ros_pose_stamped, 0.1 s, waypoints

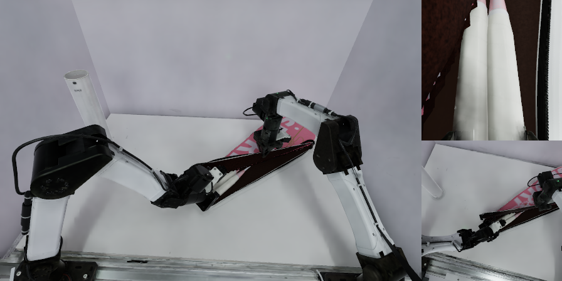R 446 -199 64, 0 0 -100, 90 43 0, 2. L 281 3 32, 58 -46 -68, -71 -68 -14, 50. Camera -174 7 670, 75 1 -66, 3 -100 2
right_pose: {position: {x: 0.4456, y: -0.1988, z: 0.0635}, orientation: {x: -0.532, y: -0.846, z: -0.001, w: 0.001}}
right_gripper: {position: 0.0016}
left_pose: {position: {x: 0.2811, y: 0.0031, z: 0.0320}, orientation: {x: 0.830, y: -0.386, z: 0.391, w: 0.095}}
left_gripper: {position: 0.0497}

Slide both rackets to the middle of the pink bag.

right_pose: {position: {x: 0.4422, y: -0.1986, z: 0.0635}, orientation: {x: -0.528, y: -0.849, z: 0.001, w: 0.004}}
right_gripper: {position: 0.0000}
left_pose: {position: {x: 0.2771, y: 0.0190, z: 0.0244}, orientation: {x: 0.838, y: -0.398, z: 0.365, w: 0.081}}
left_gripper: {position: 0.0448}
